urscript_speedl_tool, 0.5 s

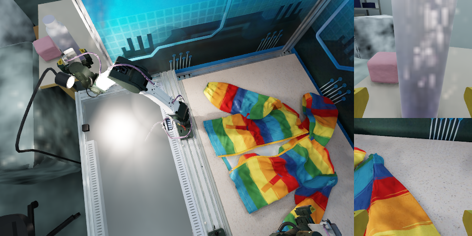R 561 847 -118, 90 35 26, 30 -8 -95, 93. L -516 765 618, -57 0 82, 82 -1 57, 93. Camera 922, 0 93 36, 100 0 0

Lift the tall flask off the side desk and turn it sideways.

speedl(in_tool([0.000, 0.000, 0.000, 0.00, 0.00, 0.00]), a=5) # right
rq_move(0) # right
speedl(in_tool([0.010, 0.012, 0.080, -0.01, 0.00, 0.00]), a=5) # left
rq_move(0) # left
